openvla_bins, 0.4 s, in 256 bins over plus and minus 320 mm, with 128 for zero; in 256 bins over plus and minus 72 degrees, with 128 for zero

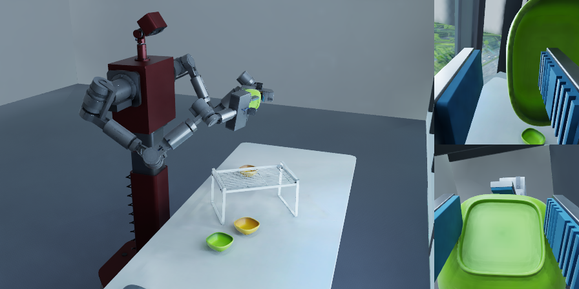R 154 -168 1824, 58 -27 77, -15 89 42, 48. L 183 -200 1897, 0 29 -96, -99 -15 -4, 32. Camera 939, 0 -94 -34

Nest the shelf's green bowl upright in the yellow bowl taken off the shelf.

128 127 128 128 129 128 20 127 129 124 128 128 128 109
